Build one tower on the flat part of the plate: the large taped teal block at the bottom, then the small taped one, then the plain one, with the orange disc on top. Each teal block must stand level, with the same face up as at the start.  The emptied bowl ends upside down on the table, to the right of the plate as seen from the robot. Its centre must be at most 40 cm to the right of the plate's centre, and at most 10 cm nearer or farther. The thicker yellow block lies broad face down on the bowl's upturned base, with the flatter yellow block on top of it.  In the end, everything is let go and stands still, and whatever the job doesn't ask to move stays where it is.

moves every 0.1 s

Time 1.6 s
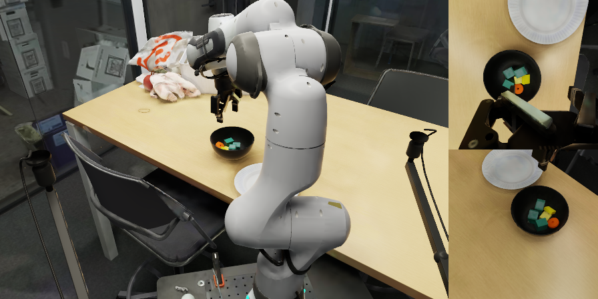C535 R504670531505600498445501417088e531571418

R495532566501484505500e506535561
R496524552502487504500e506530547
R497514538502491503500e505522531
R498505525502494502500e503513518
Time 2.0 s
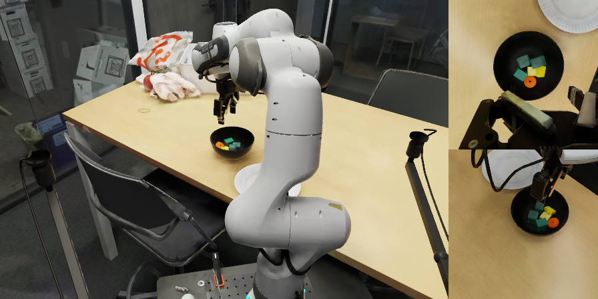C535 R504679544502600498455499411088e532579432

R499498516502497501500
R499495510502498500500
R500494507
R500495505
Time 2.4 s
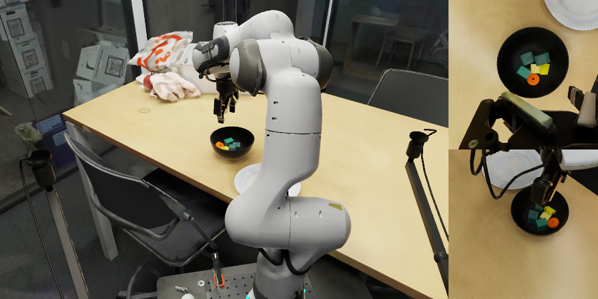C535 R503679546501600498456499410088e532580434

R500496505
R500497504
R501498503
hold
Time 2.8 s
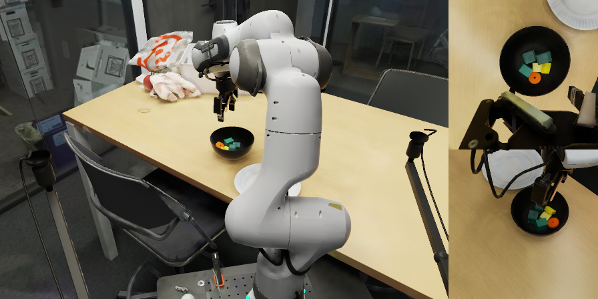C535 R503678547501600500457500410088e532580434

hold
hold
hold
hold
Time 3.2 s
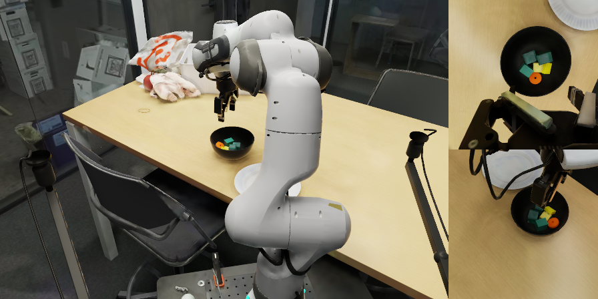C535 R504678548501600500457500410088e532581434

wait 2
R500502498500503500500
R501504497499507500500
R502508495499515500493
R503511493499522499493
R504514491499526499489
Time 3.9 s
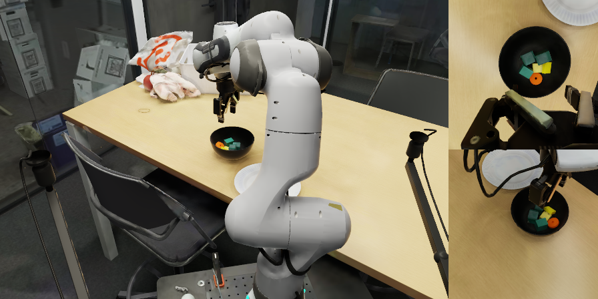C535 R504680547501600498446499416080e532581434

R505515490499529498495
R505516489499530498490
R504516489499530498495
R503516489500530498490
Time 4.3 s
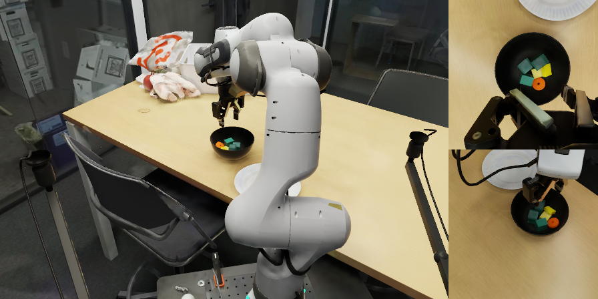C535 R506684546502600496426499433070e532582435

R502516489500531498494
R502516489500531498490
R502516489500531498495
R501516489500531498491
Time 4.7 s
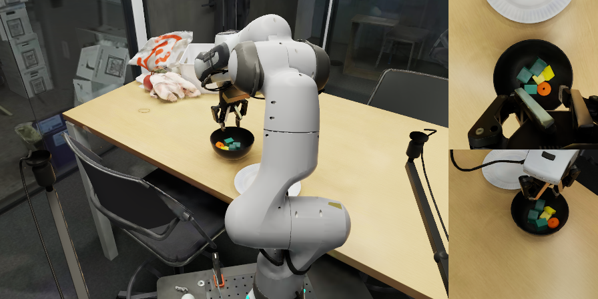C535 R508688543504600493410501456059e531582436

R501516489501531499495
R500516490501531499490
R500514490501529499495
R500511491501523500500
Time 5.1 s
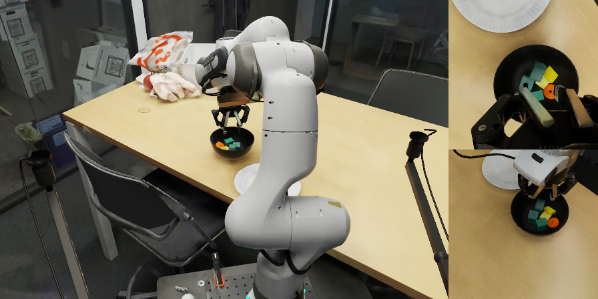C535 R509692541504600492402502481048e531582436

R500510491501521500495
R500510491500520500495
R500510491500521500500
R499508492501516500500
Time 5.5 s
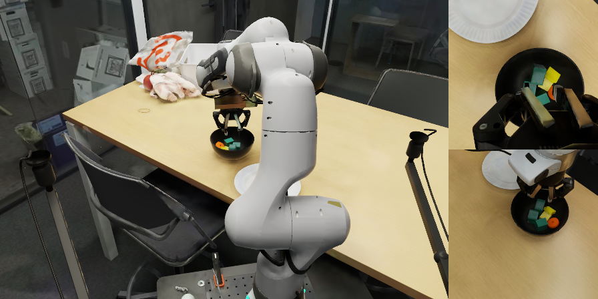C535 R510694540503600491400503498044e530583436

R499508493501515500500
R498507493501514500500
R498506493501512500500
R498504494501508501500
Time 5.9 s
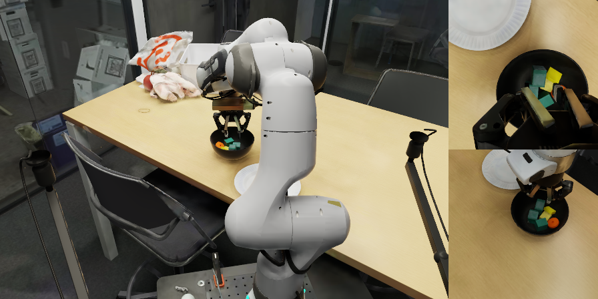C535 R510695539503599490400504507044e530583436

R497503495501506501500
R498503495501505501500
R498502495501505501500
R498502495501503500500
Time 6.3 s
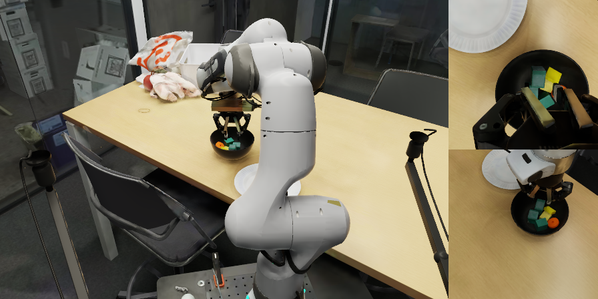C535 R510696539502600491401503511044e530583436

R499500495
R499497496
R500496496
R501495497
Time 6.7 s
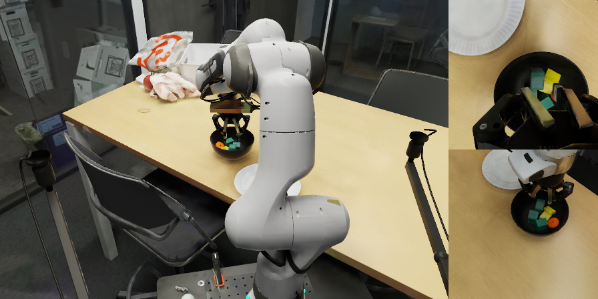C535 R509697538502600491401504512044e529582436

R502496498
R501498499
hold
hold
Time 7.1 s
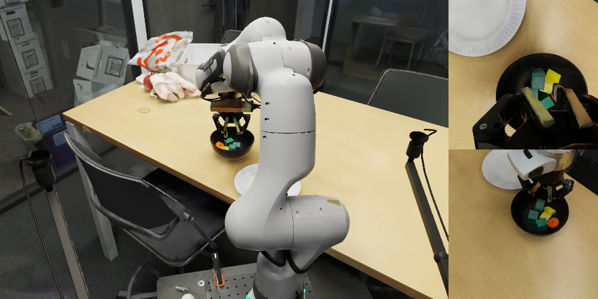C535 R510696538503600491401504512044e529581435

R500502501
R500502501
R500501501
R500501502
R500501502
R500501502
R500501502
R500501502
R500501502
R500501502
R500501502
R500507501500501501500
R499512501
R500517501
R500519500
R500516499
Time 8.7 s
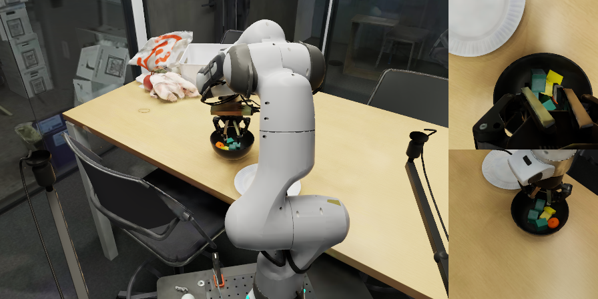C535 R509700538502600491401503512044e529583436

R500513499
R500511498
R501510498
R501509498
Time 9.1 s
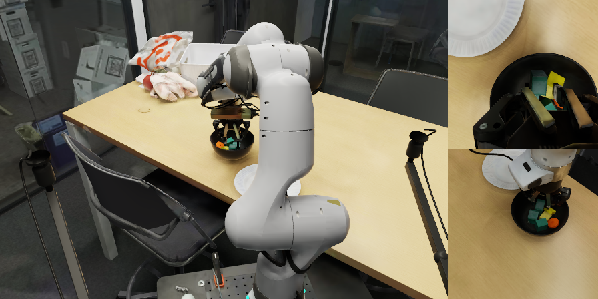C535 R509703538502600491401503512044e529584438

R501509498
R501508498
R501508498
R502506498
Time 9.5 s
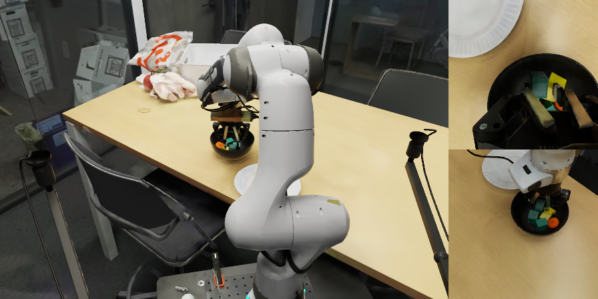C535 R509705538502600491401503512044e529585438

R502504498
R502502498
R502501498
R502501498
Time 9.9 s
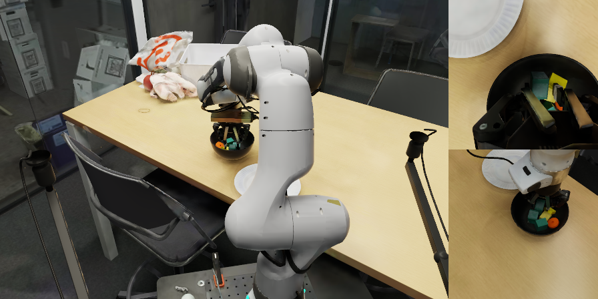C535 R509706538502600491401503512044e529585439

R501501498
R501500498
hold
R500499499
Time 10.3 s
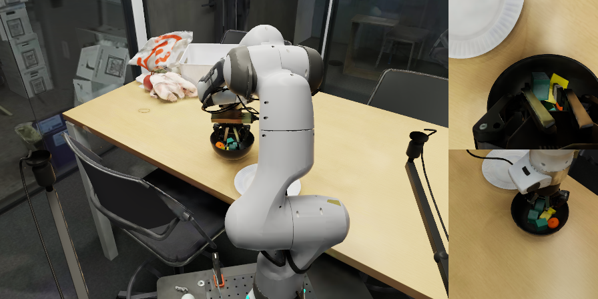C535 R509706538501600491401503513044e529585439

R500498499
R500498499
R500498499
R500498499
R500498499
R500498499
R500498499
R500499499
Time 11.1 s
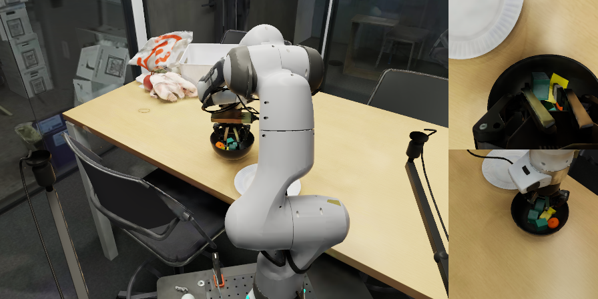C535 R509706538501600491401503513044e529585438

R500499499500500499460
R500500499500500499460
R500500499500500499460
R500501500500500499469
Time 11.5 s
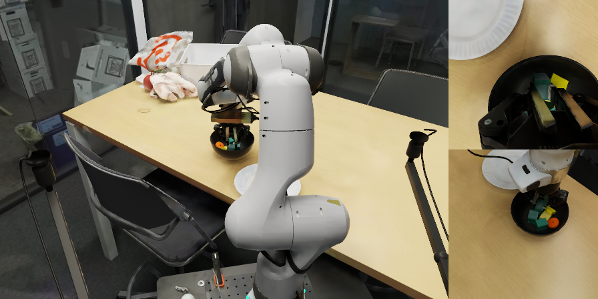C535 R509706538502600491401503514026e529584438

R500501500500500499474
R500501500500500499474
R500501500500500500474
hold
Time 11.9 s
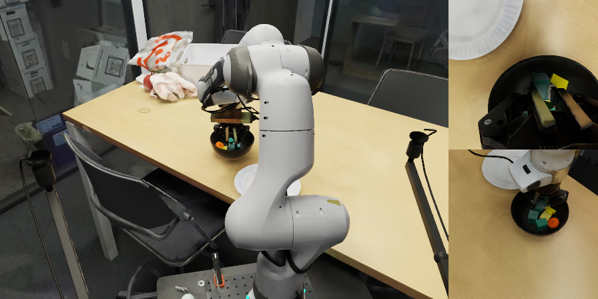C535 R509706538502600491401503514026e529584438

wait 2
R500493501
R500485501
R500471502
R500460503
R501450499499502500490
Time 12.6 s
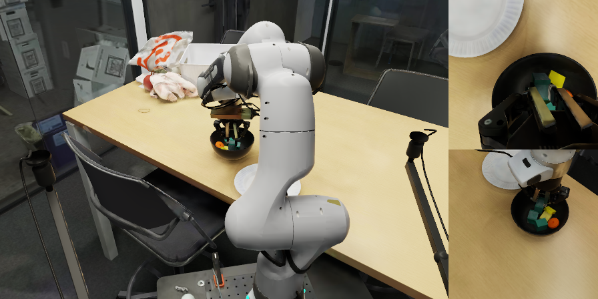C535 R510700538502600493401503514026e529582436

R501445497499505500490
R508450485499509501490
R515456473500512501490
R522471462500513502490
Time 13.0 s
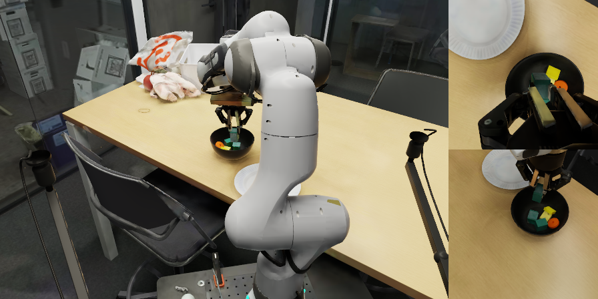C535 R512686536503600495402504522026e530577428

R526484453499513502490
R528492449500513502490
R520496461501509502490
R519497464502509503490
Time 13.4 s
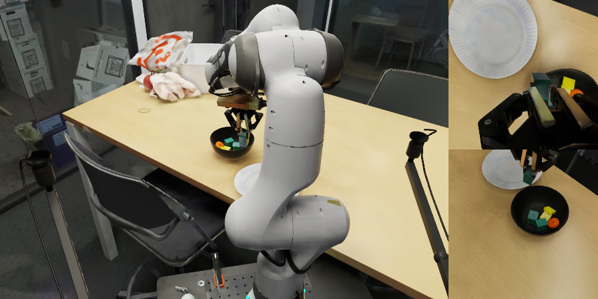C535 R520684523503600494405505532026e532570417

R519497464503510503490
R522497461503512503490
R518496469503509503490
R518496468503509503490
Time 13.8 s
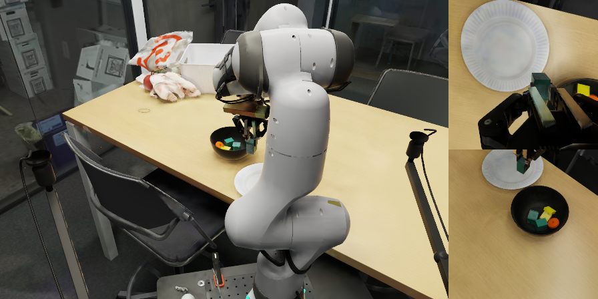C535 R527685513502600495409504541026e533567408

R519496467504510502490
R522497463504512502490
R517496471503509502490
R516506474503507502490
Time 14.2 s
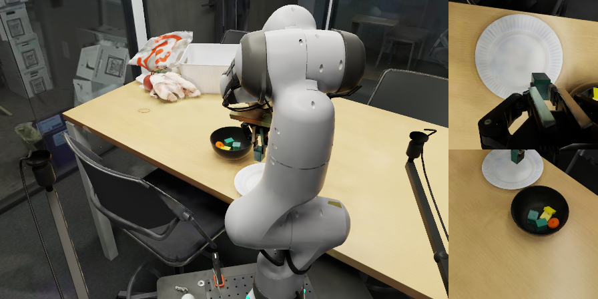C535 R533685503501600496413503549026e535564399

R514516478503506502490
R514526479503506502490
R510531486502505502490
R506529493502503502490
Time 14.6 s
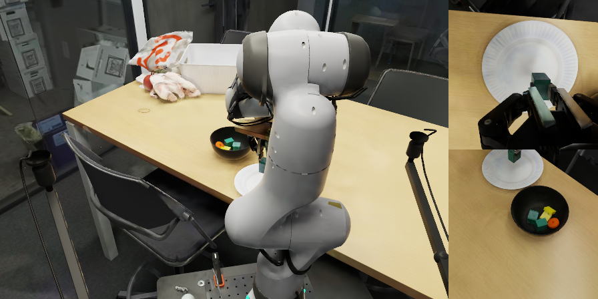C535 R537693496501600497415502553026e535564396

R502525501502502502490
R500522506
R500516509
R500514511
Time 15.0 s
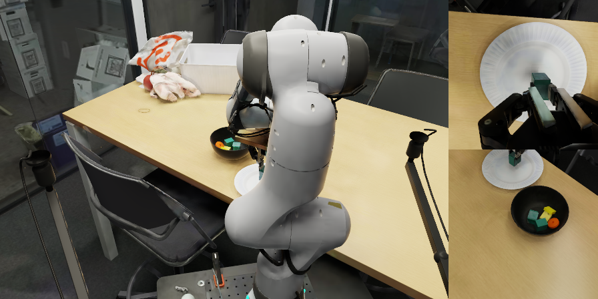C535 R537699494501600498416501554026e535564398

R501512511
R501510511
R501509511
R501508511
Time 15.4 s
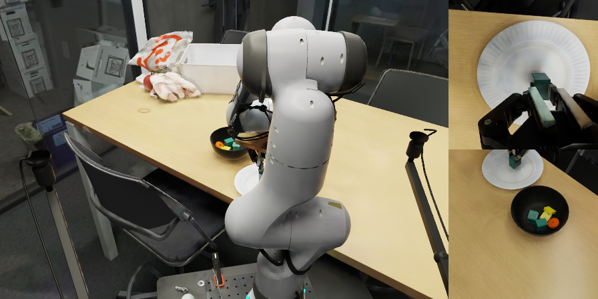C535 R537702494500600498416501554026e535565400

R501508510
R501508510
R501508510
R501508510
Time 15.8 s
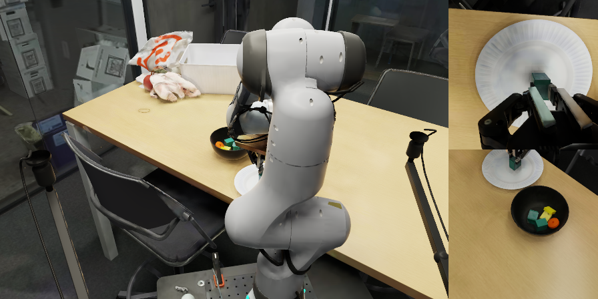C535 R537704494500600498416501554026e535565402

R501506510
R501504510
R501502510
R501501510
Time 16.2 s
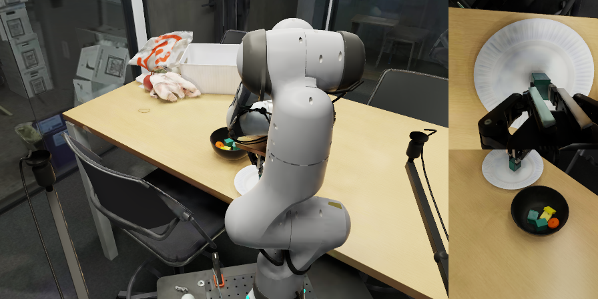C535 R537705494500600499416501554026e535565403

R501501510
R500501509
R499500507
R498500505
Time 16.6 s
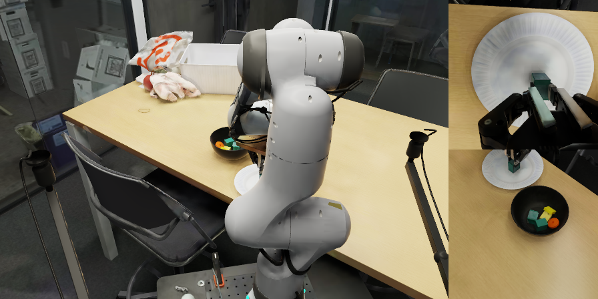C535 R537705496499600499417500556026e535566404

R498500502
hold
hold
R501499498
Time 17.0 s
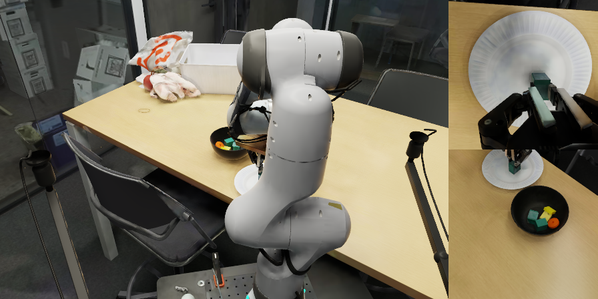C535 R537706497499600499416500555026e535566405

R501499498
R501499498
R500499498
R500499498
R500499498
R500499498
R500499498
R500499498
R500499498
R500499498
R500499498
R500499498
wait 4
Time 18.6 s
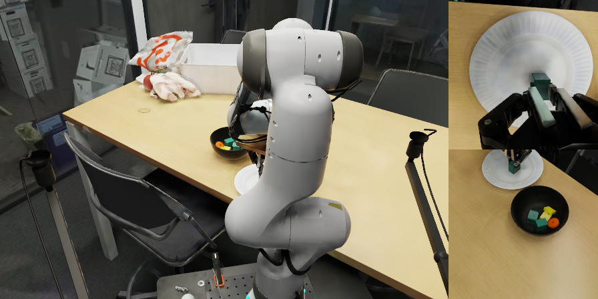C535 R537706497499600499416500555026e535566405

R500499499
R500501499
hold
R500503499
R500503499
R500503499
R500503499500500500516
R500503499500500500516
R500503500500500500516
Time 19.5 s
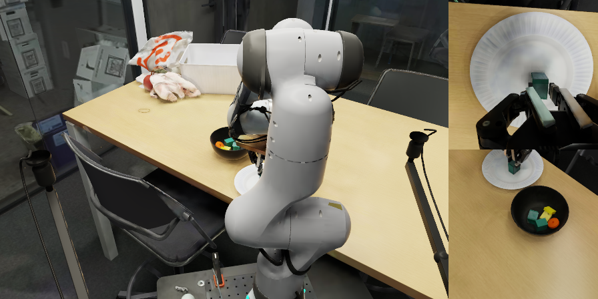C535 R537706496499600499416500555037e535566405

R500503500500500500509
R500502501
R500502501
R500502502
R500502502
R500502502
R500502502
R500502502
R500501502
R500501502
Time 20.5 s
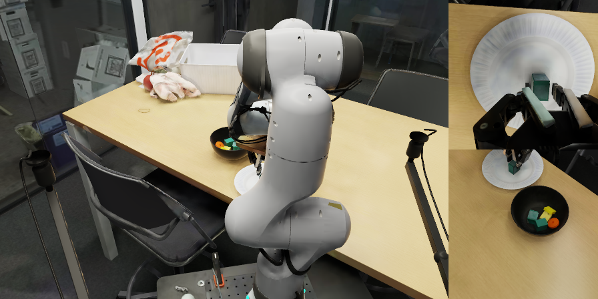C535 R537706496499600498416500555042e535566405

R500500503
R500500502
hold
hold
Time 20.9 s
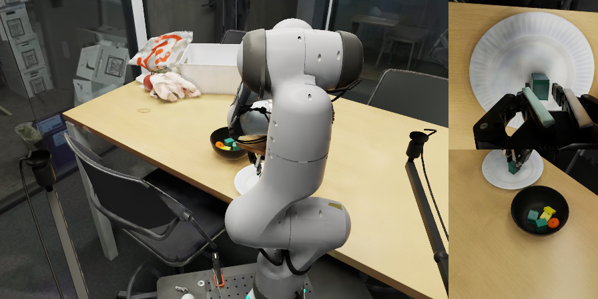C535 R537706496499600499416500555042e535566405

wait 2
R500493501
R500486501
R500476501500502500500
R500468499500504500500
R497461501499510500500
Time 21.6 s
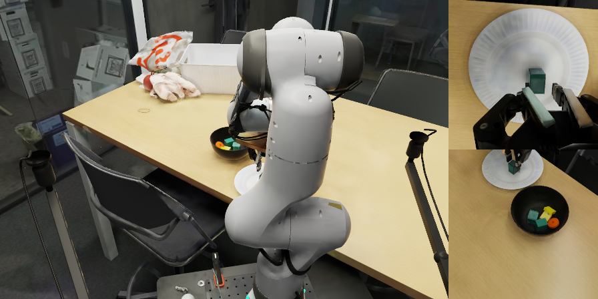C535 R537703498499600500417499556042e535566404

R495457503498516500500
R490461513498521500500
R484467522498524500500
R479478530498526500500
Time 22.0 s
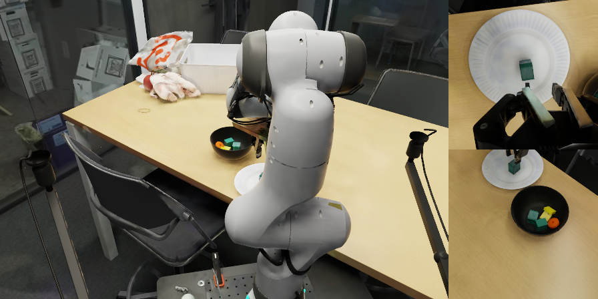C535 R535693504499600502429498570042e535565401

R476487536497527500500
R476496540496528500500
R476501543495528500500
R477503545495529500500
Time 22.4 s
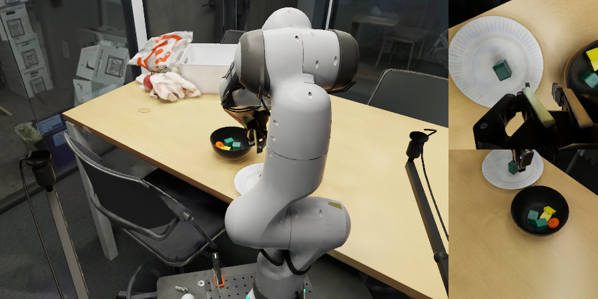C535 R529690515498600503450496587042e534567408

R478503546495529500500
R478502547496529499505
R478501547496528499505
R479500546496528499506
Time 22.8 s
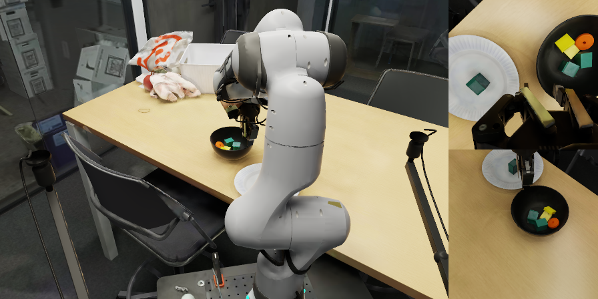C535 R522691528497600503476496597047e533572420

R481500543496526498500
R487500533496521498500
R490502528496518498500
R493503523496516497500
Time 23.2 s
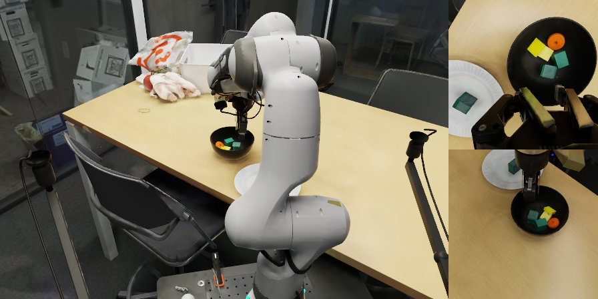C535 R517691538496600503496497600047e532577429

R495503520496514497500
R496502517497512497500
R498501512497510497500
R500503507497507497500
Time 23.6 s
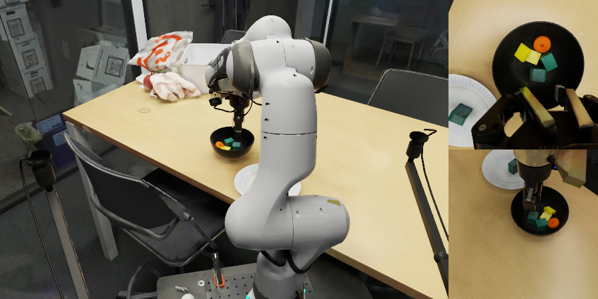C535 R515693544496600503506497600047e531580433

R501504503497505497500
R502506500497503497500
R502507499497502497500
R503507500497502497500
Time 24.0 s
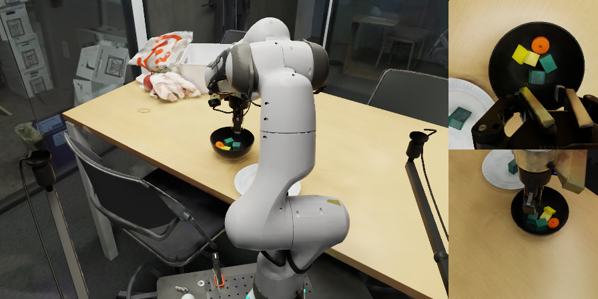C535 R514695545497600502508498600047e530582435

R503505500498502497500
R503502500498502497500
R503500500498502497500
R502498500498502497500
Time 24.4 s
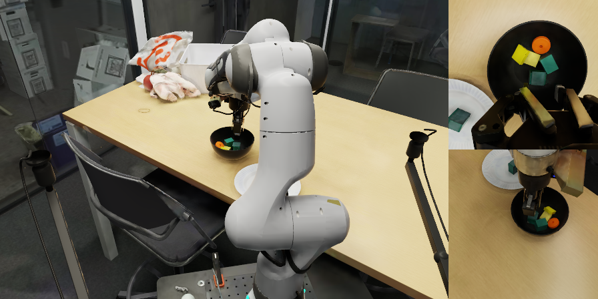C535 R514697545497600501508499600047e530582436

R502498500499502497500
R503498499498502497500
R502498498498501498500
R502499498
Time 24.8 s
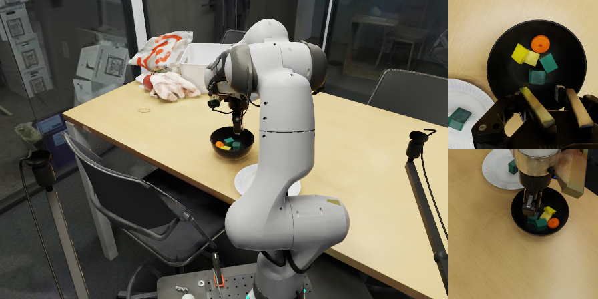C535 R515696545498600501509500600047e530583436

R502499499
hold
hold
hold
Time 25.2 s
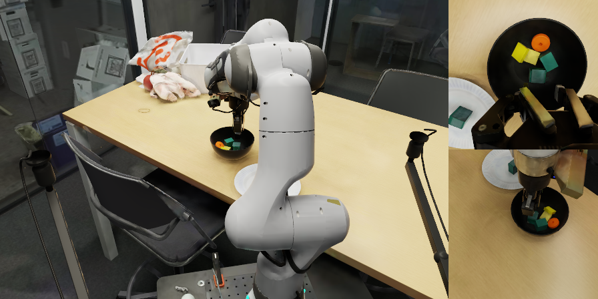C535 R515696545499600500510500600047e530583436

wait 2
R499505501500503500500
R498510502500505500500
R498516503500505500500
R498519504501504500500
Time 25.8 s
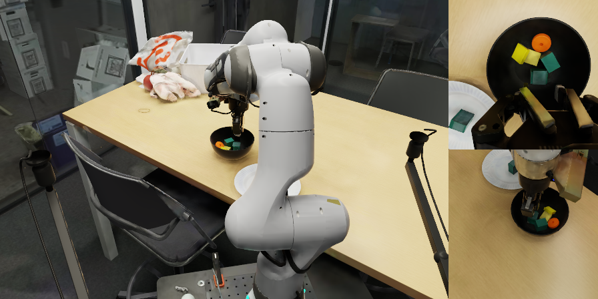C535 R515698544499600498513502599047e530584437

R498521505
R499521506
R499520506
R499518506
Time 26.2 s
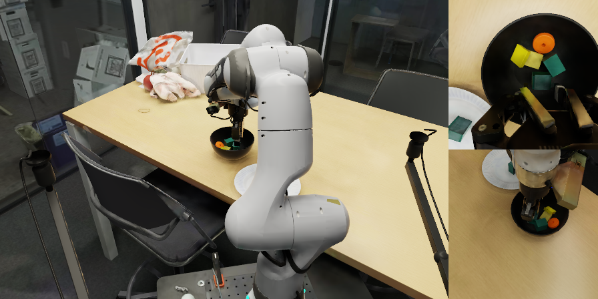C535 R515704544499600497515503599047e529586440

R499514506503500500500
R499512505503500500500
R499510505503500500500
R499508505503500501500
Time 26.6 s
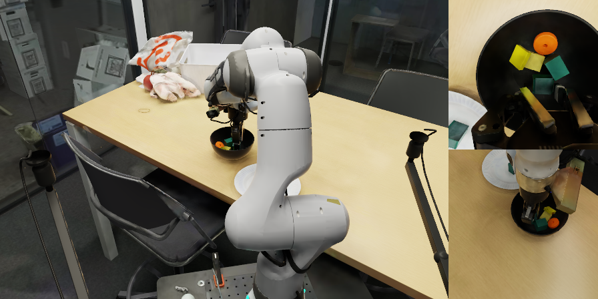C535 R515708544500600497514503599047e529587441

R499507505503500501500
R500507505503500501500
R500508505503500501500
R499508506504500501500
